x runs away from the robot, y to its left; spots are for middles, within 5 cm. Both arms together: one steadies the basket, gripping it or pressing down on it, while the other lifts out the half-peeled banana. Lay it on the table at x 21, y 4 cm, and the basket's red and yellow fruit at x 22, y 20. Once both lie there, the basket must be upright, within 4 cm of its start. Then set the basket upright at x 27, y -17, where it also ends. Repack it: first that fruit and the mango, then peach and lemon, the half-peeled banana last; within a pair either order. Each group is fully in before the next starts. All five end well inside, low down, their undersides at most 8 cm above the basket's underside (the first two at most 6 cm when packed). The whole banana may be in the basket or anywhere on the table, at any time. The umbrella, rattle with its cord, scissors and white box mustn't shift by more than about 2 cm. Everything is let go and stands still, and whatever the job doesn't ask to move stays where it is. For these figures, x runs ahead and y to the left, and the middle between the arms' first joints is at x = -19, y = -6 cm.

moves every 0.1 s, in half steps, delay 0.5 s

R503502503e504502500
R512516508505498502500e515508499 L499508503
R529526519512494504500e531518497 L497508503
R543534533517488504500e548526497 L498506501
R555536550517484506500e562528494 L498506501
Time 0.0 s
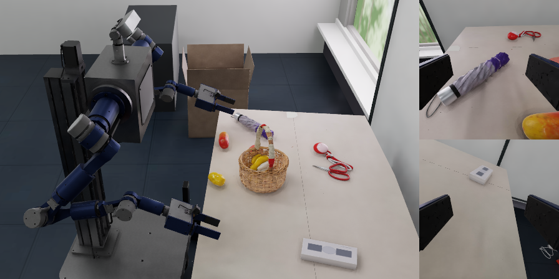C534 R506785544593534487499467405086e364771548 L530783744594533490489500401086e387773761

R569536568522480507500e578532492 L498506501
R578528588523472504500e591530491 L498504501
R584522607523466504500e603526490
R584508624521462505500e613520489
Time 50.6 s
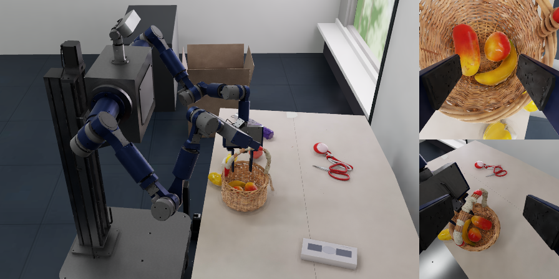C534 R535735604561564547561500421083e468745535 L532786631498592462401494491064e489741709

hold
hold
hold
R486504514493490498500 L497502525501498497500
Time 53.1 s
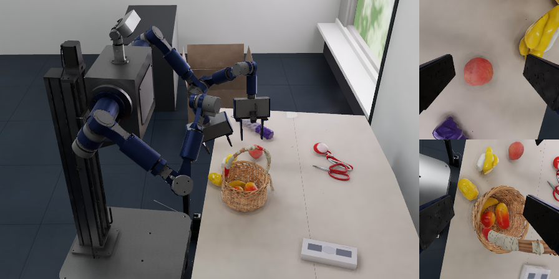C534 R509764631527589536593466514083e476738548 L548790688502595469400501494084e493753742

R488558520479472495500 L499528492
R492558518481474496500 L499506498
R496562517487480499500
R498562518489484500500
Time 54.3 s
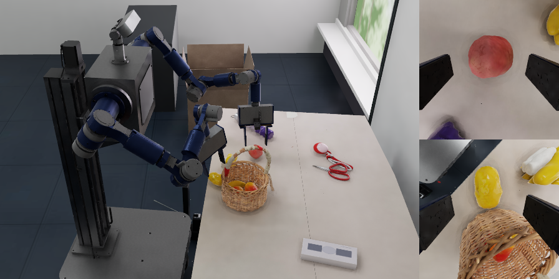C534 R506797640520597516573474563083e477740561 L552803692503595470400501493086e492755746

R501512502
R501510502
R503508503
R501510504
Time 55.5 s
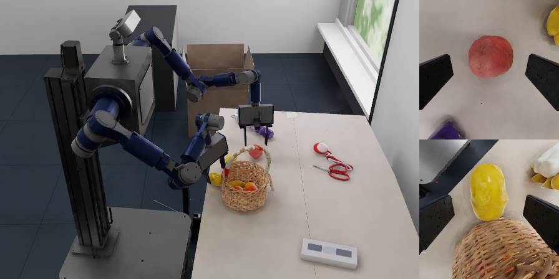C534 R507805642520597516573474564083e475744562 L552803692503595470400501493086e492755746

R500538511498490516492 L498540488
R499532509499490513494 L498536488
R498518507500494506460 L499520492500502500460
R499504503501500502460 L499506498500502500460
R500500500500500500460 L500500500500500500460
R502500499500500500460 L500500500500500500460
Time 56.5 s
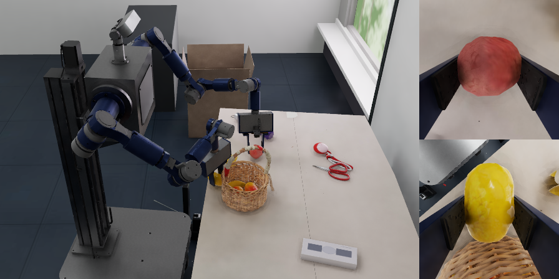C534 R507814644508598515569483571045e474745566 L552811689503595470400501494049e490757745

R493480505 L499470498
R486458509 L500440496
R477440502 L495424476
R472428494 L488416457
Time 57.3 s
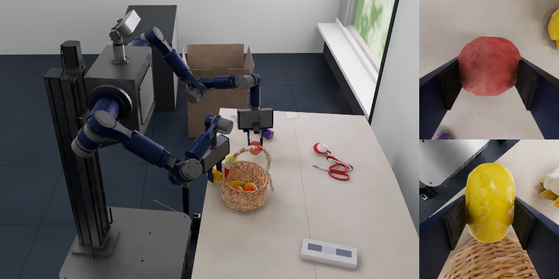C534 R504806645507598516569483571044e476742566 L551802688502596470400500494048e492754743

R495490498
R497490499
R497492497
R497492497
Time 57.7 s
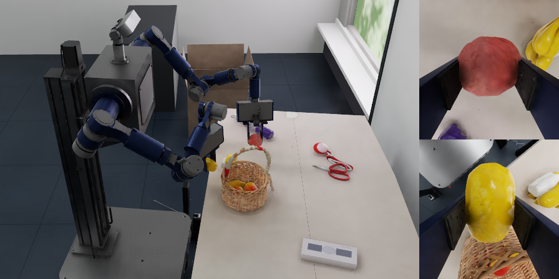C534 R499793643508598516568483571044e478738565 L550790681503595470400501494048e495750739

R497492499
R499496498
hold
hold
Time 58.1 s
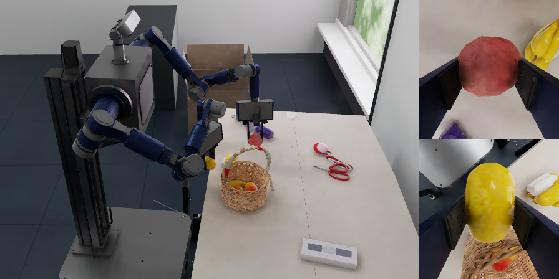C534 R498791642508598516568483571044e478737564 L550790681503595470400501494048e495750738

hold
hold
R500492477501506497490 L485488484499492503490
R497486454503510497490 L473476468500486504490
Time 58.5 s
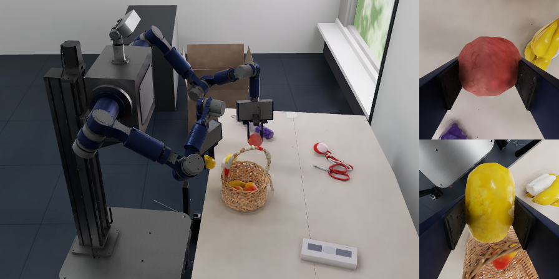C534 R498790642508598516568483571044e478737562 L550790681503595470400501494048e495750737

R499484441502512495490 L465470458499486503490
R498484439504512494490 L463468459499484503490
R501484440505512496490 L464470456500484504490
R500484438503514497490 L466470455500486504490
R502484439503514497490 L468472450499488503490
R505486440506514498490 L472476449501488502490
R509488441507514502490 L476482443501492502490
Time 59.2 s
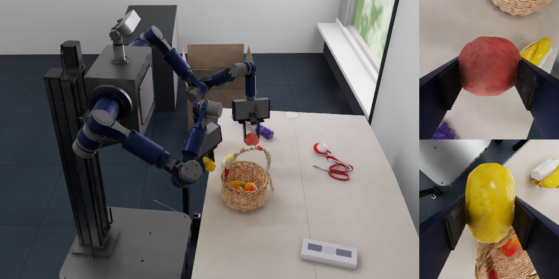C534 R497786631513598518573479565044e477737553 L543784673504595470402498482048e493750732

R511490444506514504490 L483486438
R514490447507516506490 L487496439
R517490449509516507490 L490498435498500501490
R524490450510518509490 L493506436498504505490
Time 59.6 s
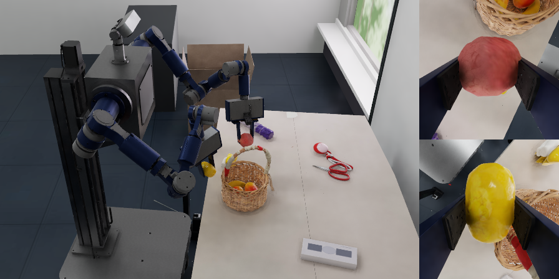C534 R498783618517597519579475556044e473737540 L536778663505595470404496472048e491749723

R529492453509518512490 L495512436497506508490
R536494460507516512490 L496522439497506508490
R542494469506516510490 L496530444498506507490
R549494477506514510490 L495540453498504505490
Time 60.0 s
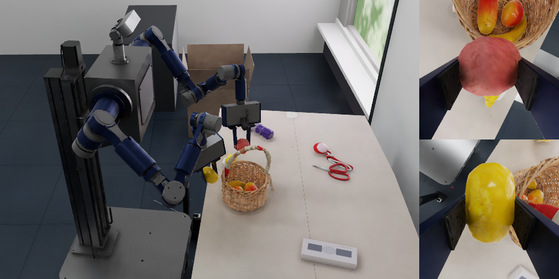C534 R501780607515596523586476545044e469737529 L533777650504595470405494471048e490745715

R552496484504512511490 L491544460
R555496492502512510490e522478519 L491550471501500502490
R555496498502510510490e527476526 L490550480504498500490
R554498501502508510490 L492546490509498501490
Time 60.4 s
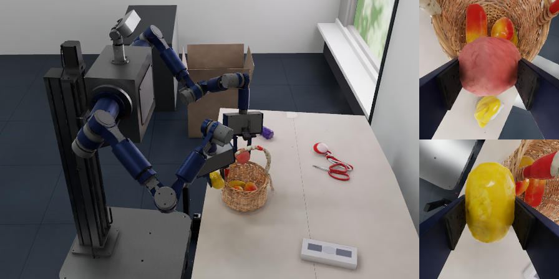C534 R508779598510596527593481533044e466735524 L532783637497595468404488475048e489740709

R555500503502508510490 L492544497511498500490
R555500509501510508490 L492540501511496500490
R553502516502510510490 L493538503511496500490
R542510531502508510490 L496520501506498500523
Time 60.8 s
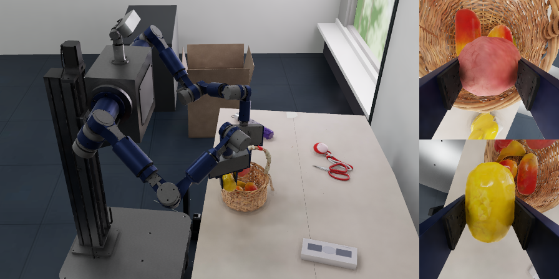C534 R519778596504596529596488524044e470732528 L531792630496595469404488475048e488739705

R532516545501508508490 L500504500500500500523
R519526550502506506490 L500500500500500500515
R509534552501506504490
R507546540500506500490 L504470499492506501500
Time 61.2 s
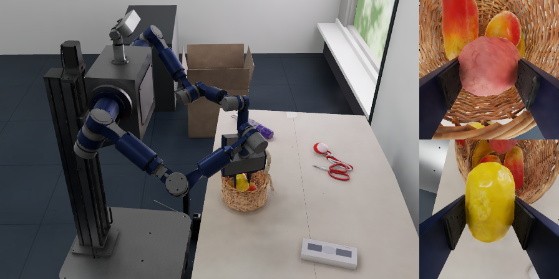C534 R530779596500596529598494518044e475728535 L529800630496597475405489472048e486739703

R504558526497504499490 L507442497485512501500
R502548510495504498490 L508438510487510499500
R500536500492504497490 L509436522490506497500
R501530497492504497490 L508442527494504496500
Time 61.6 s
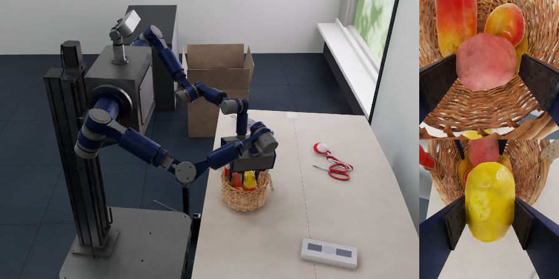C534 R536784607497595531599499512044e480727546 L529802630496597477405490471070e486738702

R499536492490506495490 L507456540498500494500
R498542488485508493490 L505468554500494496500
R498540488485508493490 L505480564502492495500
R498534490487506494490 L505486564502492493500
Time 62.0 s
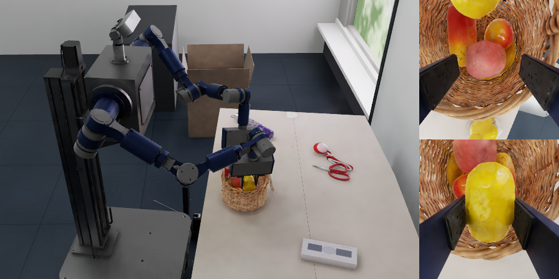C534 R537793610499596528600499509044e479731550 L530790631495595469403488479070e488739705

R498520494495502498514 L502494566502498495500
R499504498500500500514 L496496563504502494500e493530526
R500500500500500500509 L493502565503508492495e490534530
L488508564502514493495
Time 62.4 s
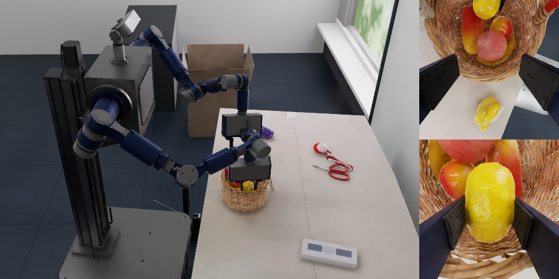C534 R537802608505598518600495503044e478734550 L531780642500595467403492477070e489743711

R499470503503496503500 L486512563500516496492
R498440505507492506500 L483514558500518496493
R501454504505496502500 L488510537500512496500
R500458494506496504500 L492508529501510497493
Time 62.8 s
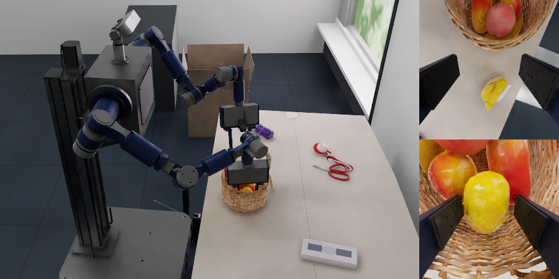C534 R536804607506599516600494502059e478735550 L531779655504595469402497478068e488750718

R499442487510494509500 L490510536500514496493
R502432484512494510500 L488512541502516495500
R501460491508498505500 L492508524501508497500
R503470490 L490514530501510497492
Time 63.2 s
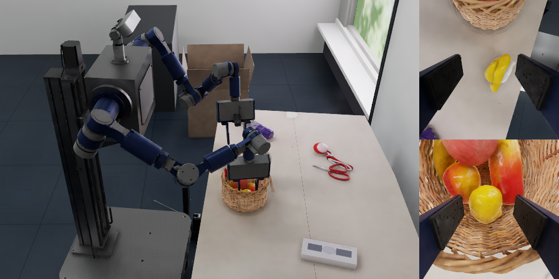C534 R537796608504598519600495505058e479731550 L528781667505595470401501489061e487756726

R502460484501498502500e505468492 L484522547500520494492
R505474490e504474494 L483540545502518493500
R503492497 L486550531502512493500
L491532516500506496500
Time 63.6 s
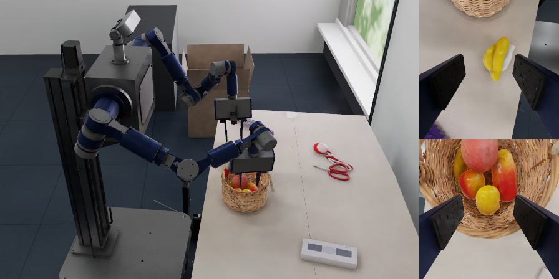C534 R537785606497597526600500509058e481726548 L526783674504595470400504498055e486760733

L495530504
L497536497499498496500
L497534497
L497528499501500497500
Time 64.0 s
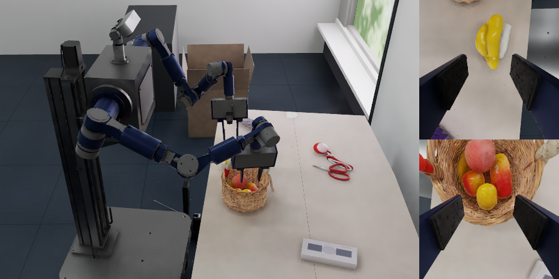C534 R537780604496596526600501509058e481722547 L523790682506595469401509511048e482765740

L499522498
L499518498
L499514498
L499512498499500498500
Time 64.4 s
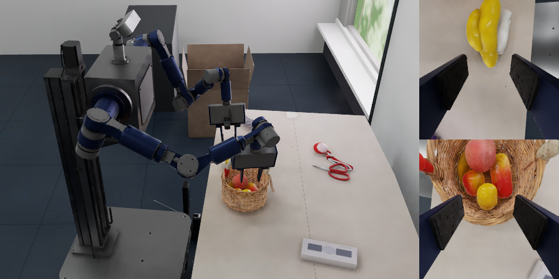C534 R537780604496596526600501509058e481722547 L522796682508595469401511510048e478769744

L499510498
L498510501
L500510500
L499510498499500498500
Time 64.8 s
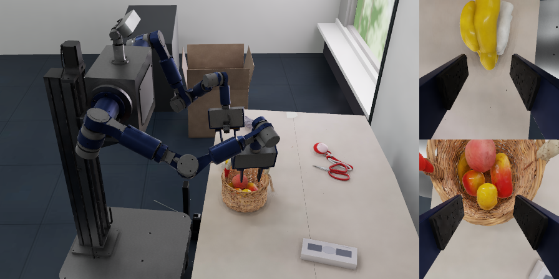C534 R537780604496596526600501509058e481722547 L522800681509595469401512510048e476770745

L499504498
hold
hold
hold
